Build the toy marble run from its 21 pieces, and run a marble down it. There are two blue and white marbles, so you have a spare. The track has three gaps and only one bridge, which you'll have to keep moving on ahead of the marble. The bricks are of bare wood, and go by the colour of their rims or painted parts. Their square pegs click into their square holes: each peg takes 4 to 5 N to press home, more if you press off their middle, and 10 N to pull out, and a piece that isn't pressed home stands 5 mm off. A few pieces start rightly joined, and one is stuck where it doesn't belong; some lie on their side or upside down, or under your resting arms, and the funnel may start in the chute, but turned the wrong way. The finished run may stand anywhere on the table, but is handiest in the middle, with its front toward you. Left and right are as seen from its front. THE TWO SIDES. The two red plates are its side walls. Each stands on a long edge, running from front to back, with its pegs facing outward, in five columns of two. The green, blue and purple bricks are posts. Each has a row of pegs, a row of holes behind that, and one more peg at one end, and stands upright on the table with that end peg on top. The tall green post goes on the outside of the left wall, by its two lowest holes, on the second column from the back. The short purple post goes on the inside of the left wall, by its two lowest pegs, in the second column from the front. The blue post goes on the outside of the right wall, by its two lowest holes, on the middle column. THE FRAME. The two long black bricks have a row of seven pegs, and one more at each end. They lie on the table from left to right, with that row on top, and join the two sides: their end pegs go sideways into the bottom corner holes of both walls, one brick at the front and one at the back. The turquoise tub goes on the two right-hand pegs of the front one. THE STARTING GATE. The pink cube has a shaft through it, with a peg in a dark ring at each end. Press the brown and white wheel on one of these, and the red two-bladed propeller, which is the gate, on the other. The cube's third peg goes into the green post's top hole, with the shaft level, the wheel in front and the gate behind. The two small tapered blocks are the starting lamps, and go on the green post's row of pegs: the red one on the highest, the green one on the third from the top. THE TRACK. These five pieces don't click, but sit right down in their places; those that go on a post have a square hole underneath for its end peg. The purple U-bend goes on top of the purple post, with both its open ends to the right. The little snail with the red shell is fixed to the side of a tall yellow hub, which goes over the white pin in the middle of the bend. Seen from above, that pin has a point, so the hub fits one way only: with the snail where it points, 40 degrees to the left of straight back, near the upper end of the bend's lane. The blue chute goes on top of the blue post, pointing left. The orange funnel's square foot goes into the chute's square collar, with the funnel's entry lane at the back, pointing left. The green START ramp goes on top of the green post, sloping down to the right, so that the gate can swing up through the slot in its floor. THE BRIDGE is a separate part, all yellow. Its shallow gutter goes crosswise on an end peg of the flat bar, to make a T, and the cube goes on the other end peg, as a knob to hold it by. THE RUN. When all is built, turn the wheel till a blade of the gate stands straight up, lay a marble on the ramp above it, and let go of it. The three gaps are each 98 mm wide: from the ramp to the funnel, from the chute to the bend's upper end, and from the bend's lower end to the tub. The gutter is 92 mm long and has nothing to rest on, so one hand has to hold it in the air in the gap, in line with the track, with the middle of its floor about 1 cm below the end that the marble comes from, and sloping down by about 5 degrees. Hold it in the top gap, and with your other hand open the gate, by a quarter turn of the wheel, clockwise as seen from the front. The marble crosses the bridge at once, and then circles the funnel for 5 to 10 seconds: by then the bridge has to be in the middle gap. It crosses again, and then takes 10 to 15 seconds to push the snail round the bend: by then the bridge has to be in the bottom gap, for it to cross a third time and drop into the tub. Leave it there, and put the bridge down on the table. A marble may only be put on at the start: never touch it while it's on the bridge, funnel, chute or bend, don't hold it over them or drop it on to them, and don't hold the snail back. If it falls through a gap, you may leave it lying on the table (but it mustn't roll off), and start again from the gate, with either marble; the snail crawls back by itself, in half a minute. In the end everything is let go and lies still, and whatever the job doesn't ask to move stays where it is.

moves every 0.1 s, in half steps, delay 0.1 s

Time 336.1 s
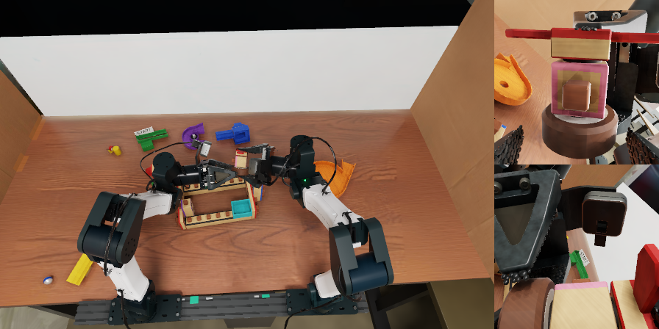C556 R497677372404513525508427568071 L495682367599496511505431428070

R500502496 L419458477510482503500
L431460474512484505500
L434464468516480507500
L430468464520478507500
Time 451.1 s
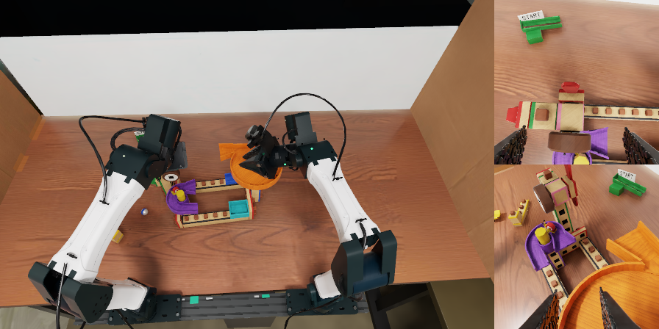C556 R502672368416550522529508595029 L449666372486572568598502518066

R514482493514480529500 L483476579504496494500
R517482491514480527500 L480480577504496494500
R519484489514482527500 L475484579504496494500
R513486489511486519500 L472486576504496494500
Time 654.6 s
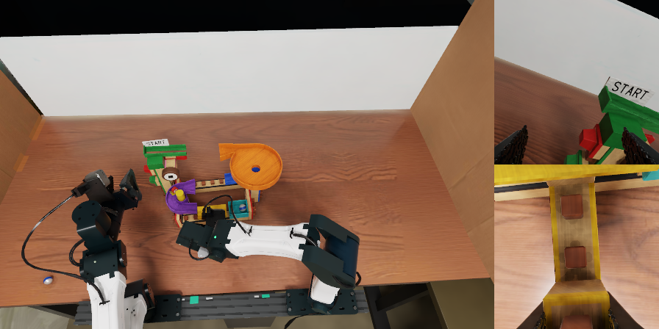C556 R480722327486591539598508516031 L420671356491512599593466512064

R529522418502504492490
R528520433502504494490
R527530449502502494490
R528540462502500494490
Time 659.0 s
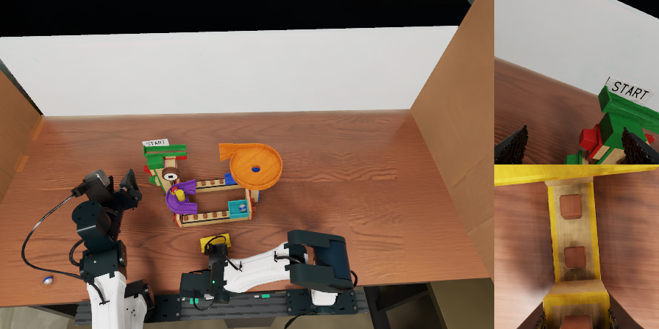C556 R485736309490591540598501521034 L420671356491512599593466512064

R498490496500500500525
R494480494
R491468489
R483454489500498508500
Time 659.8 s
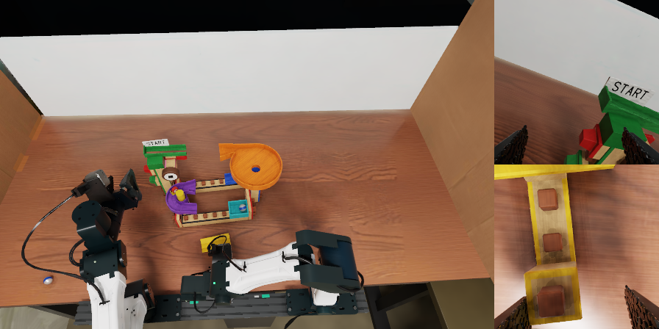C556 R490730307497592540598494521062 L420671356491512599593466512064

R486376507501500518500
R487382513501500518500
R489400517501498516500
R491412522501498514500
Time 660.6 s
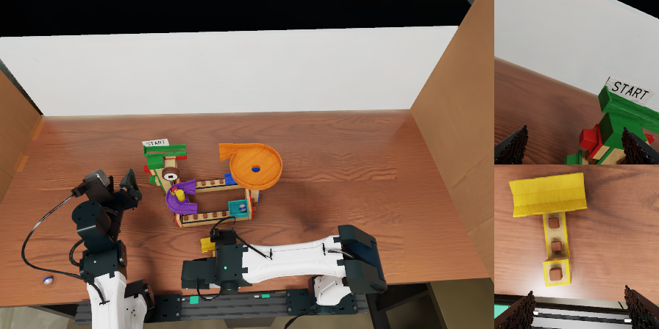C556 R492709308494591540598498521062 L420671356491512599593466512064

R483468509499498510500
R484468507499498510500
R484468507499498510500
R484468507499498510500
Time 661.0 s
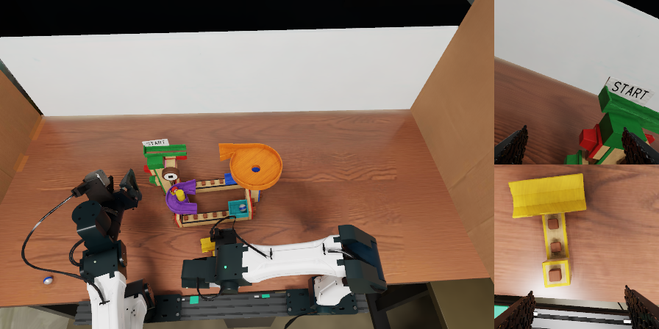C556 R493709309494591540598497521062 L420671356491512599593466512064

R482468507499498510500
R482468505499498510500
R484470507499498510500
R484470505499498510500
R484472505499498510500
R484472505499498510500
R484472507499498510500
R484472507499498510500
R484472505499498510500
R484472505499498510500
R486472505499498510500
R486472505499498510500
R486472505499498510500
R486472505499498510500
R486472505499498510500
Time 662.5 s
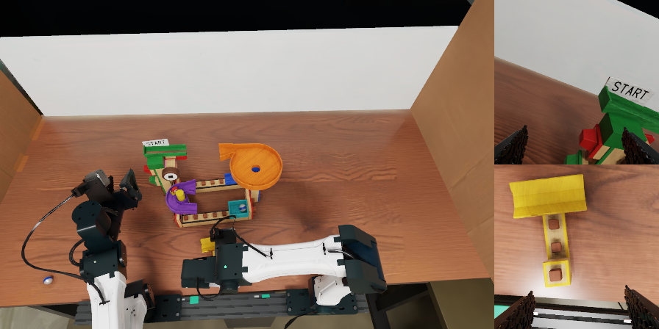C556 R492709309494591540598498521062 L420671356491512599593466512064

R486474505500498508500
R490482503
R494492502
hold
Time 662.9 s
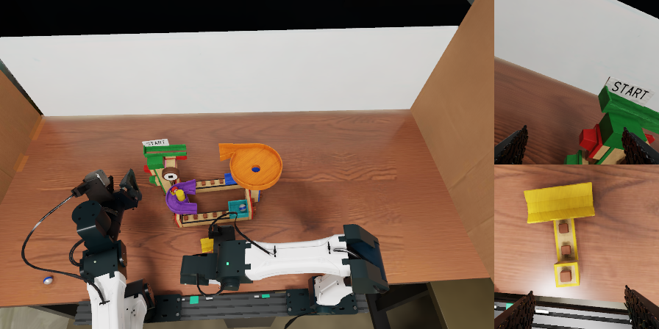C556 R491706310490591540598501521062 L420671356491512599593466512064

hold
hold
hold
hold
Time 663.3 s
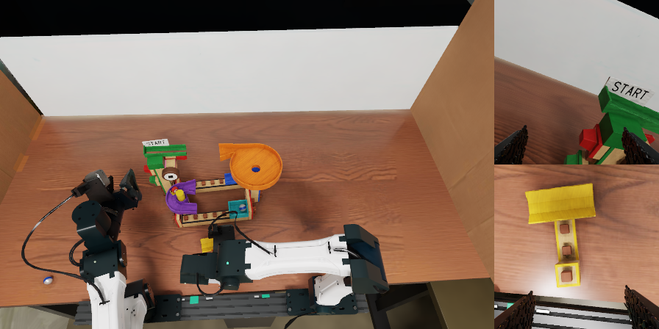C556 R490705310490591540598502521062 L420671356491512599593466512064

hold
hold
hold
hold
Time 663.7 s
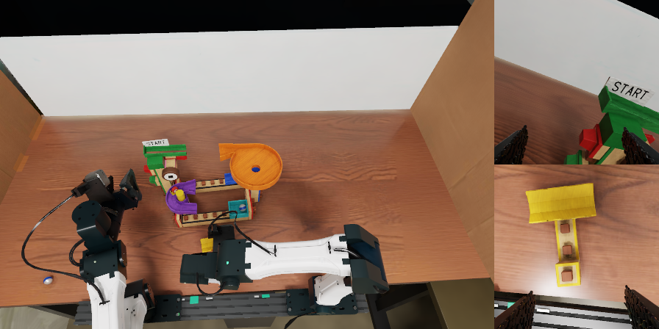C556 R490705310490591540598502522062 L420671356491512599593466512064

hold
hold
hold
hold
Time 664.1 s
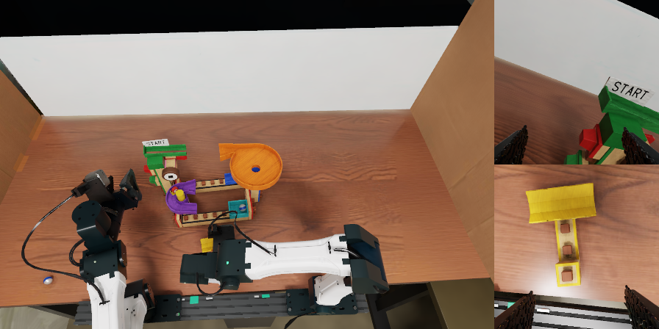C556 R490705310490591540598502522062 L420671356491512599593466512064

hold
hold
hold
hold
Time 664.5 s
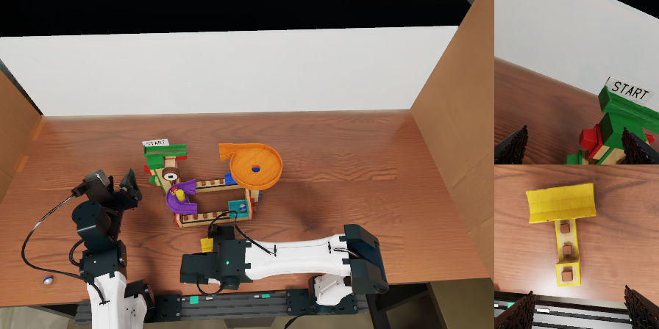C556 R490705310490591540598502522062 L420671356491512599593466512064

hold
hold
hold
hold
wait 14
done
